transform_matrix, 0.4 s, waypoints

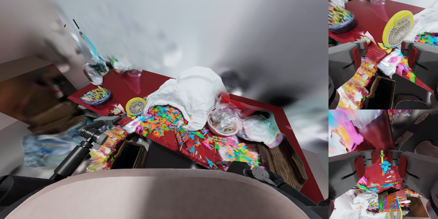R 211 -506 15, 26 23 -94, -66 76 0, 35. L 615 427 267, 75 3 -66, 3 -100 -1, 106. Base. Camera 79 -2 1006, 63 -1 -77, 0 -100 2
right matrix: -0.710 -0.655 0.258 0.211 -0.614 0.755 0.229 -0.506 -0.345 0.004 -0.939 0.015; gripper: 0.035
left matrix: 0.657 0.025 0.753 0.615 0.009 -1.000 0.026 0.427 0.753 -0.010 -0.657 0.267; gripper: 0.106
base: 0.000 0.000 0.000

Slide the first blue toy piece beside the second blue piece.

right matrix: -0.709 -0.655 0.261 0.212 -0.614 0.756 0.228 -0.507 -0.347 0.001 -0.938 0.016; gripper: 0.033
left matrix: 0.658 0.026 0.752 0.615 0.009 -1.000 0.027 0.427 0.753 -0.011 -0.658 0.267
